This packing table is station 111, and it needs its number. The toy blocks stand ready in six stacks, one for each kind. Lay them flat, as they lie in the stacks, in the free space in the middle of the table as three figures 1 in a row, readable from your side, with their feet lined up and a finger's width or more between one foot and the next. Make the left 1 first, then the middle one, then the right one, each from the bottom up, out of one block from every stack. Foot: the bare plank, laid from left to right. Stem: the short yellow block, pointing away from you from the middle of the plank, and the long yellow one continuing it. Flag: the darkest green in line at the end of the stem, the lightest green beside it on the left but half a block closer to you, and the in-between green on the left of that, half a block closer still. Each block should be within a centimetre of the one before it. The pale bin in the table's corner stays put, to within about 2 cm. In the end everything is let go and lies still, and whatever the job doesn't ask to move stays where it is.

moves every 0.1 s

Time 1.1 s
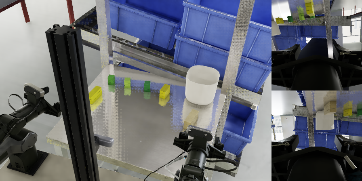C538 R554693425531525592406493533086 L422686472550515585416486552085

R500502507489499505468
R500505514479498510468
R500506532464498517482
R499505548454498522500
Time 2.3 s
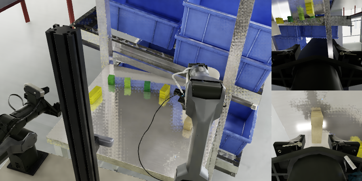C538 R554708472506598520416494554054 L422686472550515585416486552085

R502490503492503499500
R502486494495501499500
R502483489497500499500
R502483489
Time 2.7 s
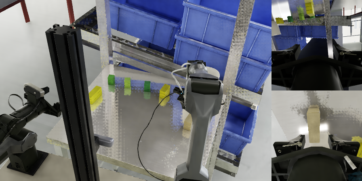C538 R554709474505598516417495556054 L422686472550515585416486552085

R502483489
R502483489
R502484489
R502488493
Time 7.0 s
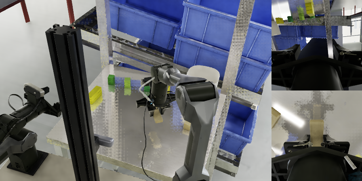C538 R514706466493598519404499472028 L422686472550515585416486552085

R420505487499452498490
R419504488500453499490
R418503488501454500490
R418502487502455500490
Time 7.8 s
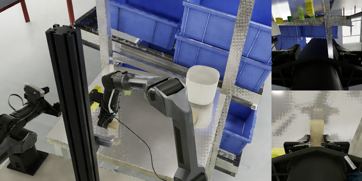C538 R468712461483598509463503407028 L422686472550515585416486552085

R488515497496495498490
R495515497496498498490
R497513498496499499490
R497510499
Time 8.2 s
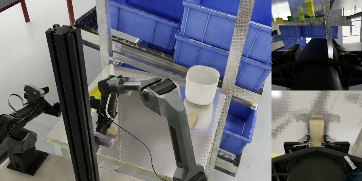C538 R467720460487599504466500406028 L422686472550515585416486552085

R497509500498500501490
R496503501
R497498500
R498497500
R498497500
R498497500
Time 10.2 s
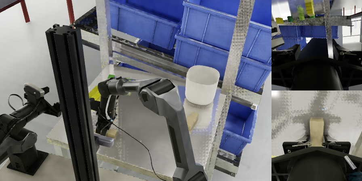C538 R466721460486599503466498406036 L422686472550515585416486552085

R500476500504500503510
R499455500508500507500
R507445507510506508500
R515447512509511508500
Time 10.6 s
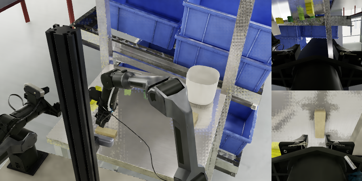C538 R466709461479597511465503407041 L422686472550515585416486552085

R536464530505528505513
R555478548502543502513
R567492561501553501506
R570498565501556501500
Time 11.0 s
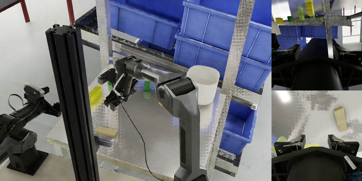C538 R483698476484595525425505433053 L422686472550515585416486552085

R570503566502555502500
R569505565503554502500
R570507566505554502500
R571507566507553502500
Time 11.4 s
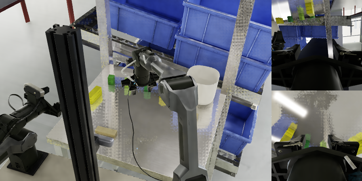C538 R506699496500594533401503490053 L422686472550515585416486552085

R572509566510553503500
R573510565512552503500
R559508551511540502500
R544505537510529501500
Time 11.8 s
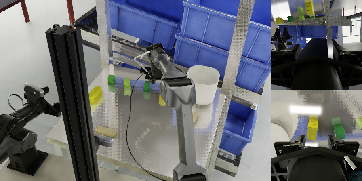C538 R526705514515592537409498542053 L422686472550515585416486552085

R525500520507515499500
R513495512505507498500
R508492507504502497500
R507491506504501496500
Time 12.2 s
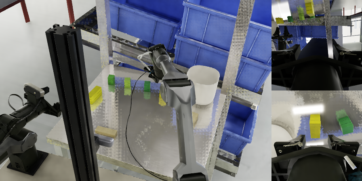C538 R529706517517591537414496550053 L422686472550515585416486552085

R507491505503500496500
R507491505503500496500
R505493504503500497500
R504496503
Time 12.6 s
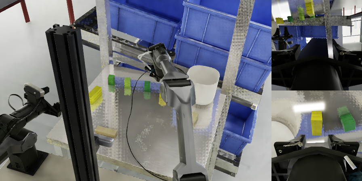C538 R531705518520590539414497550053 L422686472550515585416486552085

R502497502
R500498502
R499498501
R499498501
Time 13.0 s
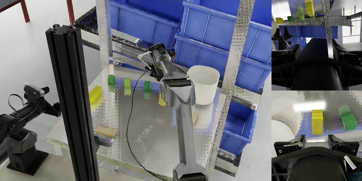C538 R531705518521590539414498550053 L422686472550515585416486552085

hold
hold
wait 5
R499511500
R498520501
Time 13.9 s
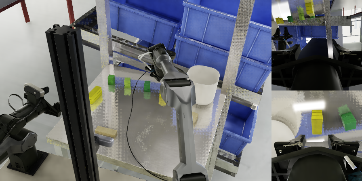C538 R531706518520589540414497550053 L422686472550515585416486552085

R499527501
R499528501
R500521501
R500514501
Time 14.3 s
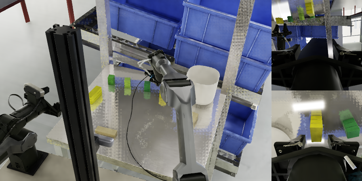C538 R531711518520589541414497550053 L422686472550515585416486552085

R501508500
R501506500
R501506500
R501506499
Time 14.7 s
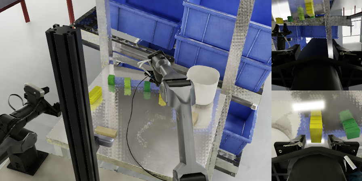C538 R531712518520589541414497550053 L422686472550515585416486552085

R501505500
R501503500
R501502500499500500462
R501500500499500500462
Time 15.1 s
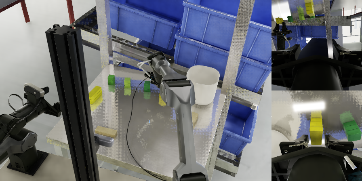C538 R531714518520589540414497550033 L422686472550515585416486552085

R501499500499500500476
R501499499499500500489
R501500499499500500489
R501500499499500500489
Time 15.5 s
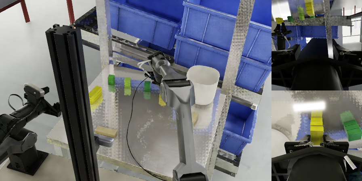C538 R531713518521589540413498550026 L422686472550515585416486552085

hold
hold
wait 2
R500487500503500501490
R500475500505500501490
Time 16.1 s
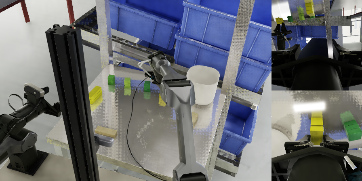C538 R531713518521590539413498550026 L422686472550515585416486552085

R493468495506500502490
R485466490506499502490
R464477474503498502490
R446488462501497502490
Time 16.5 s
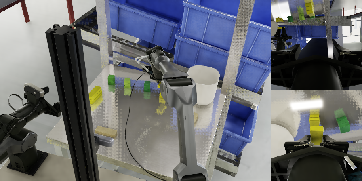C538 R525704513519588543413494549026 L422686472550515585416486552085

R435498454500496502490
R433503452500496501490
R435505453501495501490
R436507453502495501490
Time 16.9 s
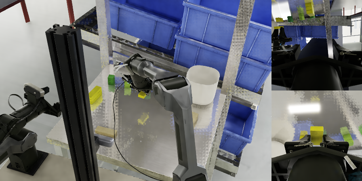C538 R504704497515589543411494545026 L422686472550515585416486552085

R437508453502494501490
R437509452502493501490
R437510451503492501490
R437510451504492501490
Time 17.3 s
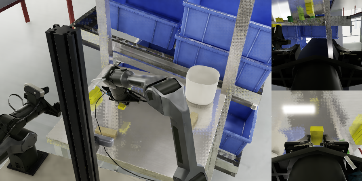C538 R482706481510588546408491538026 L422686472550515585416486552085

R452515462502494500490
R467518473501496498490
R485527486498498495490
R496534492497498493490
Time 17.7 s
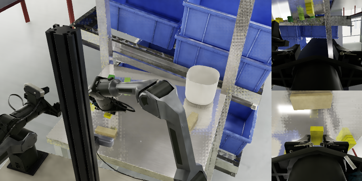C538 R471709473507588547407489534026 L422686472550515585416486552085

R501535496496499492490
R502532497496499493490
R502527493496499494490
R502521491497500495490
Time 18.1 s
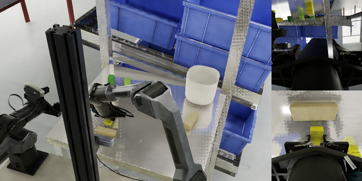C538 R471717472510589544406494534026 L422686472550515585416486552085

R502515492498500496490
R502512492498500497490
R502511493498499497490
R503510494499499496490
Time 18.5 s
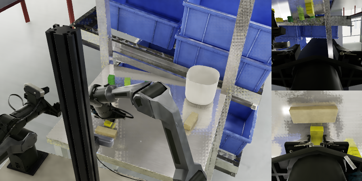C538 R471718472510590543406494534026 L422686472550515585416486552085

R503510494499499496490
R503509494499500496490
R502508496499500497490
R502505498
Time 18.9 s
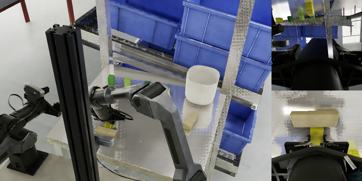C538 R471720471512590542406496534026 L422686472550515585416486552085

R502502499
R502501500
hold
hold
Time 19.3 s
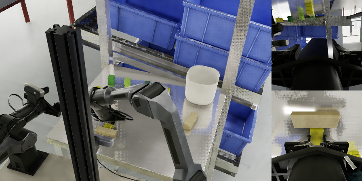C538 R471720471512590543406497533026 L422686472550515585416486552085

R501499499500500499516
R501498499500500499516
R501482500502500503511 L504503506490500505469
R500465500505500506500 L508506512480500509469
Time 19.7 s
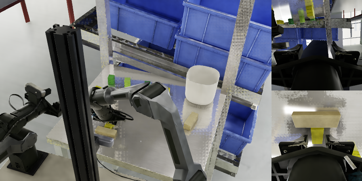C538 R471718470512589543406496533041 L422688473549522584416486553065

R509454500505498507500 L519510527462499516482
R518451500505496507500 L529511540451498521500
R545462499501493502513 L535514549449497521500
R567473499497490499513 L537518551453496520500
